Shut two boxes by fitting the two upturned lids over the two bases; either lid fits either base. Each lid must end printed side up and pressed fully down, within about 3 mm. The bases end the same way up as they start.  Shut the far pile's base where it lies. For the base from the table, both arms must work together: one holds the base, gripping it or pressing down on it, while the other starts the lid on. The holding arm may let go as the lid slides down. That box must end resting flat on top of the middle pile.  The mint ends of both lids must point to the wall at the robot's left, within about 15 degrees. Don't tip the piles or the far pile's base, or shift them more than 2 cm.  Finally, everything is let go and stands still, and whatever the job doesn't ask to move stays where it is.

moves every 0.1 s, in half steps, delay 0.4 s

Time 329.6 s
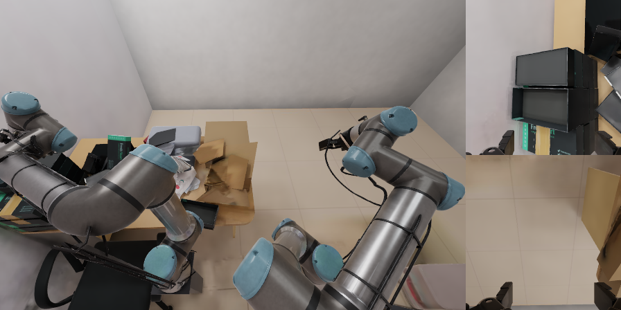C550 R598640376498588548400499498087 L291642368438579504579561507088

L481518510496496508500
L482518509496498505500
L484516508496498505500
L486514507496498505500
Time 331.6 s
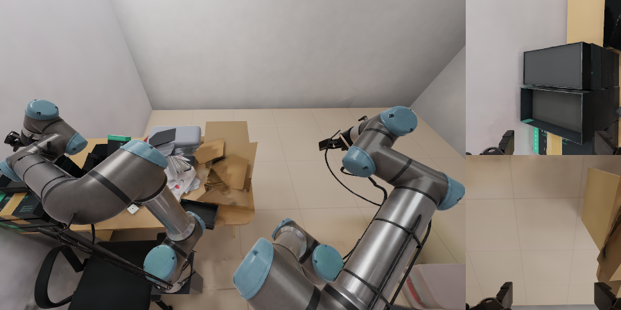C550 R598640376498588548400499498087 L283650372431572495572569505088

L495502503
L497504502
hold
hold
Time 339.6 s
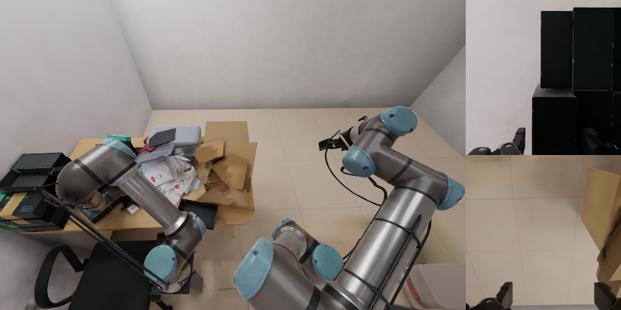C550 R598640376498588548400499498087 L278689369400500493500600500066

hold
hold
hold
L500500500500500500460
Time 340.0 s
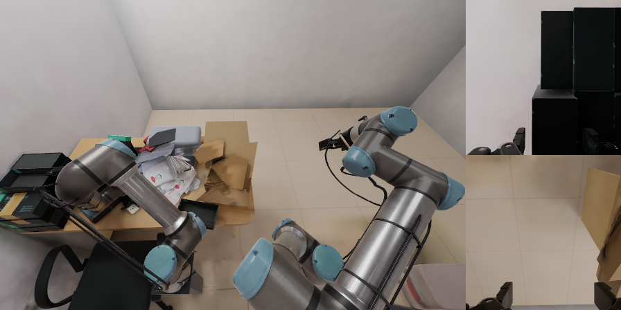C550 R598640376498588548400499498087 L277689369400500493500600500066

L500500500500500500460
L500500500500500500460
hold
L500500500500500500460
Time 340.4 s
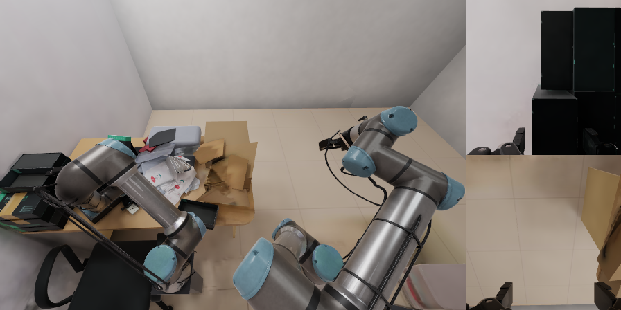C550 R598640376498588548400499498087 L277689369400500494500600500066

L502500499500500500460
L502500499500500500460
L502500499500500500460
hold
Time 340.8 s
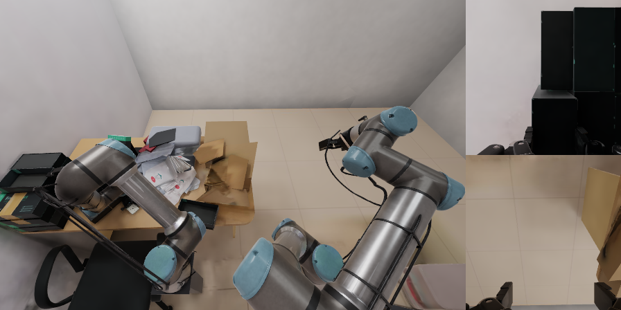C550 R598640376498588548400499498087 L277689369400500494500600500048

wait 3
L500488500
L499476498
L499464498
L499456496
L501456497
L501454497496500501490
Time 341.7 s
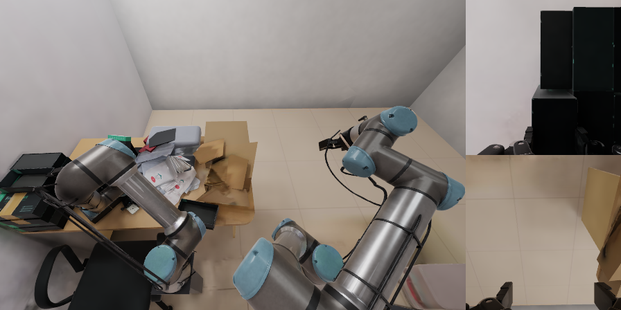C550 R598640376498588548400499498087 L277688369400500494500600500048

L502454499490500499490
L502452499487500499490
L501450502484498498490
L501450502483498499490
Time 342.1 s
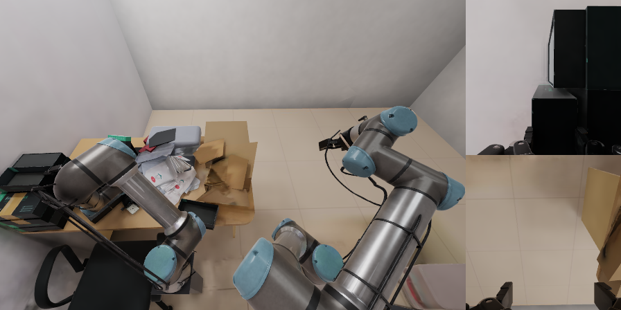C550 R598640376498588548400499498087 L277684369400500494500600500048

L503450501480498499490
L502450503480498499490
L502448503478500500490
L503448505477500498490
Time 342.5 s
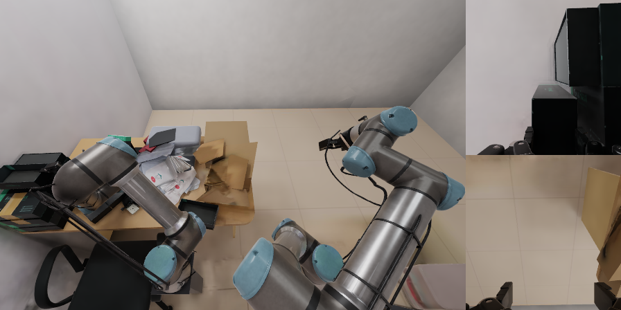C550 R598640376498588548400499498087 L278678368400500494501600495048

L503448505476500499490
L503458505481500500490
L502470503440500496490
L501480502399500492490
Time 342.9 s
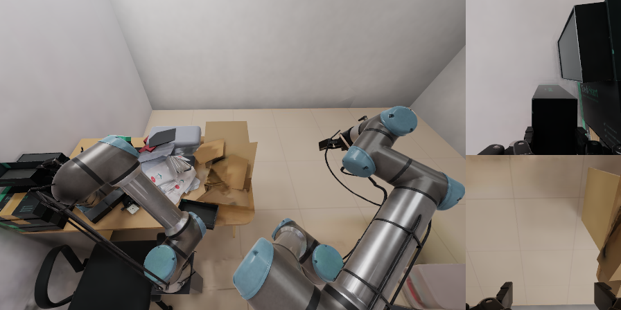C550 R598640376498588548400499498087 L278673369400500493501599487048

L501488502359500489490
L501492502332500488490
L501496502319500487490
L500498500312500487490
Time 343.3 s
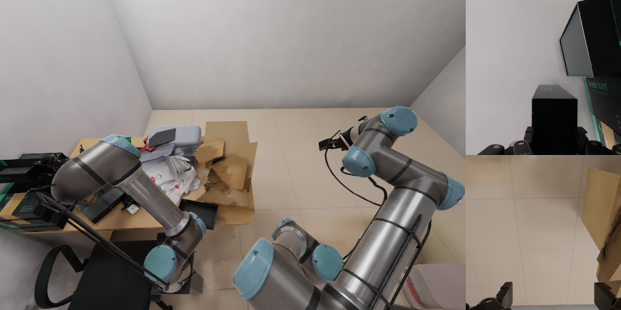C550 R598640376498588548400499498087 L278668369400500493502596473048

L500498500305500487490
L500498500299500486490
L498498501292500486490
L498498501287500484490
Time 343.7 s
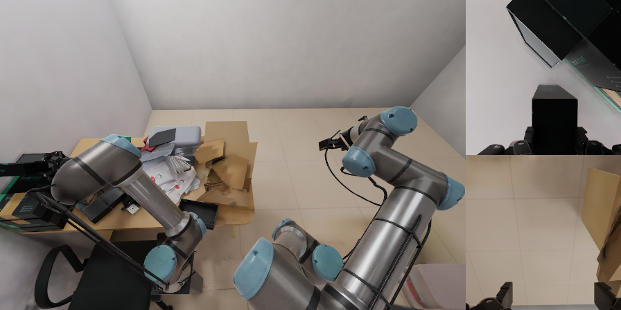C550 R598640376498588548400499498087 L278667369400500493506562422048

L499498503281500483490
L499498503274500483490
L497496514311500485490
L494494523349500489490
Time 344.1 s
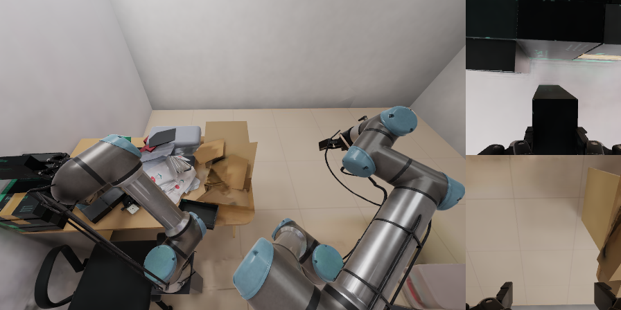C550 R598640376498588548400499498087 L278667369400500493507496400048

L490492535386500491490
L488492544422500491490
L486494548451500491490
L486494548470500494490
